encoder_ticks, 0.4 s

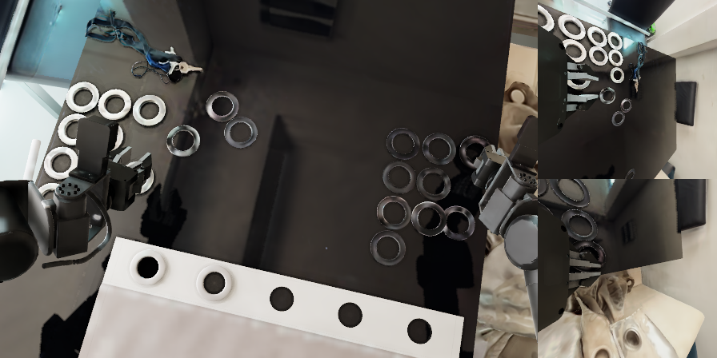R joints -24 -38 27 -80 -65 37 -31, 567 -352 33, 66 -12 -74, -18 -98 0, 10. L joints 18 49 5 -133 76 53 40, 385 282 129, 66 -6 -75, -9 -100 0, 30. Camera 185 3 968, 25 6 -97, 22 -98 0
1772,1619,2354,1141,1306,2474,1692,10,2253,2601,2107,537,2908,2648,2498,30

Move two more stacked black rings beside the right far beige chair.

1773,1628,2361,1162,1321,2458,1705,22,2253,2601,2107,537,2908,2648,2498,30
